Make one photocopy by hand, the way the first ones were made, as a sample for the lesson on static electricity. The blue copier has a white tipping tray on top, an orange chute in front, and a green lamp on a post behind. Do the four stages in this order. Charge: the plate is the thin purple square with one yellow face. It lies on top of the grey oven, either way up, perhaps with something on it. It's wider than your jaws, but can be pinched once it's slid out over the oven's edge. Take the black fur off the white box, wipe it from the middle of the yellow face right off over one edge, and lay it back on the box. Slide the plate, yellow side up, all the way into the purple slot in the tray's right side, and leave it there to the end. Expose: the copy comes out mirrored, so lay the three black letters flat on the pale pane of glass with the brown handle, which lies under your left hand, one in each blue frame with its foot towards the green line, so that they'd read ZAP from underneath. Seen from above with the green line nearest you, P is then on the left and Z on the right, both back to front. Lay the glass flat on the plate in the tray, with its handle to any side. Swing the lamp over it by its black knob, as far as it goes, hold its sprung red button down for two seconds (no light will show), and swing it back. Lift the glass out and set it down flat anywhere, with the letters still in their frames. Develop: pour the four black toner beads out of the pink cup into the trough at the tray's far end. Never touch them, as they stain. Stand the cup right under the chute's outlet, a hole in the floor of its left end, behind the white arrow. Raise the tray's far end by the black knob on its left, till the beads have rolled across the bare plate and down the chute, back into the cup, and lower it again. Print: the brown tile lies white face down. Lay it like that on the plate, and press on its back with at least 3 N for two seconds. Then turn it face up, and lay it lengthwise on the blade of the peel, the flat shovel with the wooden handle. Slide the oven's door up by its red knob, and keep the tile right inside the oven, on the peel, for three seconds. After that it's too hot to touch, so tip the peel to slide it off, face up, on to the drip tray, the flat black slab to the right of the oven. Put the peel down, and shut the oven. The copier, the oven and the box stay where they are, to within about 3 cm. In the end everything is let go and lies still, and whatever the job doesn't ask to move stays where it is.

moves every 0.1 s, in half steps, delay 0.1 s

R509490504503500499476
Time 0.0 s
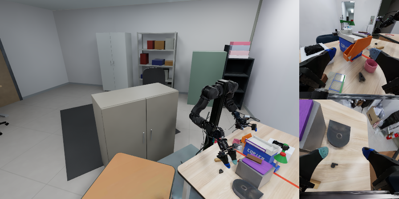C523 R630680410524567429423468444094e591640494 L716677503483488402402499517095e698641574

R523480506506498499476
R544462511509496497486
R559450514514496497500
R572454516515496496500
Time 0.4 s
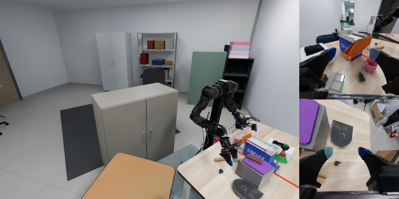C523 R635675413524573436424473441070e593640491 L716677503483488402402499517095e698641574

R578466517518494495500
R571480520518494495500
R570482519515496496500
R573486521518496498500
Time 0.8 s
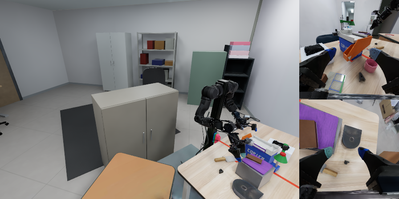C523 R648671416526580447426482436070e601641485 L716677503483488402402499517095e698641574

R571488520519496496500
R566490517517498497500
R559492517517498497500
R555492516514496497500
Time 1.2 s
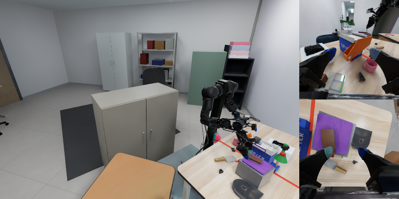C523 R661670421528587459427491432070e610641481 L716677503483488402402499517095e698641574

R544492511511498498500
R530494509507498497500e511488481
R523500506506500499500e503490482
R518506503504500501500
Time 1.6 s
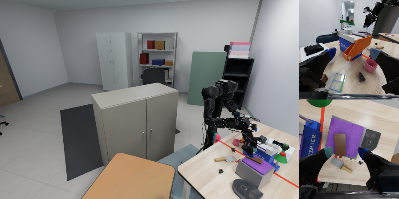C523 R667670423529589466428497430070e615640478 L716677503483488402402499517095e698641574

R519506504
R518506505504500498500
R520504506
R519502504504500498500e504492488
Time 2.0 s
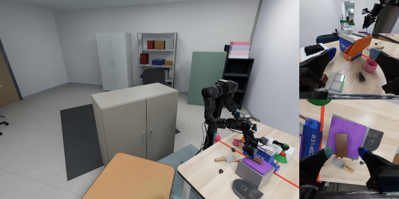C523 R670671424529590468428498430070e616639477 L716677503483488402402499517095e698641574

R521504505504498498500e503490485
R510502500
R506498499
R506496499
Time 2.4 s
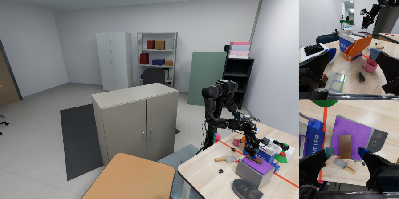C523 R672672425530591470429500430070e616638475 L716677503483488402402499517095e698641574

R506496499
R506496499
R504496501
R506496499
R504496501
R504496501
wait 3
R502504501
R502508501
R501516503
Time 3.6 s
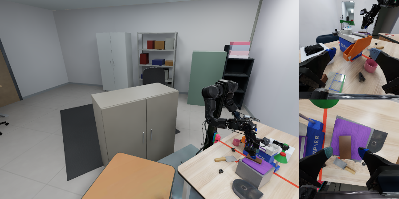C523 R673672424531590469429500430070e616638475 L716677503483488402402499517095e698641574

R501522503
R498522506
R499520504e491496496
R499520504e492496494
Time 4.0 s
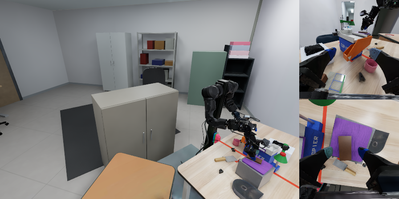C523 R674675425531590470429501430070e616638476 L716677503483488402402499517095e698641574

R494520501
R497516498
R497512501
R498508503
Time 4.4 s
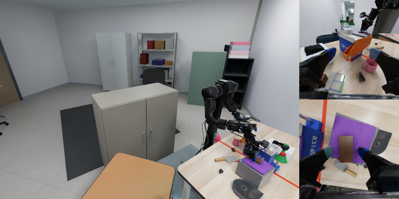C523 R673678424531590469429501430070e615638475 L716677503483488402402499517095e698641574

R498504503
R498504503
R498504503
R498506503
R499506502
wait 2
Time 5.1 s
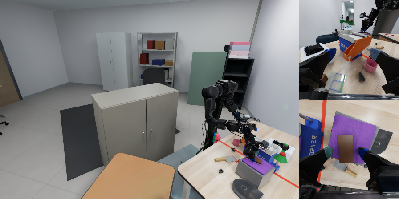C523 R673678425531590470429501430070e615638475 L716677503483488402402499517095e698641574

hold
R498500499502498501494
R500500500502498501494
R500500500500500500488
R502498501499500497488
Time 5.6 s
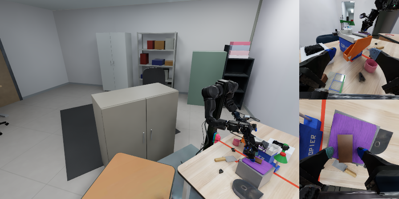C523 R673679425530591470429500430061e615638475 L716677503483488402402499517095e698641574

R500498500501500498488
R502498501500500500488
R502500501500500500488
R500500500500500500488
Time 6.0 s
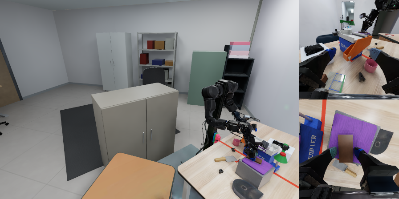C523 R673678425531590470429501429042e615638475 L716677503483488402402499517095e698641574

R500498500500500500488
R500498500501500498488
R500500500500500500494
R500500500500500500494
